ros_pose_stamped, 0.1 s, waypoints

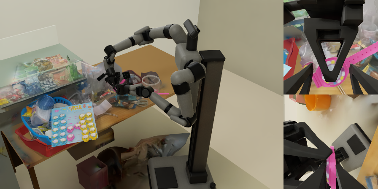R 413 -143 241, -29 69 -66, 54 -45 -71, 10. L 408 -140 250, 62 -74 -28, -79 -56 -25, 55. Camera 427 1519 1322, -9 -82 -56, -99 11 0
right_pose: {position: {x: 0.4133, y: -0.1429, z: 0.2413}, orientation: {x: -0.852, y: -0.323, z: 0.015, w: 0.411}}
right_gripper: {position: 0.0099}
left_pose: {position: {x: 0.4076, y: -0.1400, z: 0.2497}, orientation: {x: 0.673, y: -0.430, z: 0.574, w: 0.181}}
left_gripper: {position: 0.0548}

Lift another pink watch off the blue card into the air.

right_pose: {position: {x: 0.4168, y: -0.1724, z: 0.2639}, orientation: {x: -0.853, y: -0.326, z: 0.013, w: 0.408}}
right_gripper: {position: 0.0000}
left_pose: {position: {x: 0.4204, y: -0.0936, z: 0.2320}, orientation: {x: 0.678, y: -0.429, z: 0.568, w: 0.184}}
left_gripper: {position: 0.0562}
